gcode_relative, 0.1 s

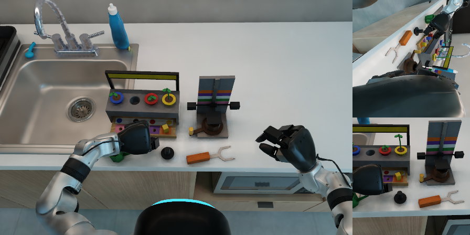R 291 -193 122, 26 80 -54, 26 48 84, 23, tips -43 69 120, -38 99 115, -61 44 48. L 341 137 16, 37 9 -92, -9 -99 -13, 15, tips 37 78 120, 38 98 115, 60 45 47. Camera 2 -2 722, 51 4 -86, 5 -100 -2

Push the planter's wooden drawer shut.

T1 G91 G1 X0.0 Y0.0 Z0.0 A0.0 B0.0 C0.0 S27.7
T2 G91 G1 X4.9 Y-0.1 Z0.0 A-0.9 B-1.4 C0.4 S6.2
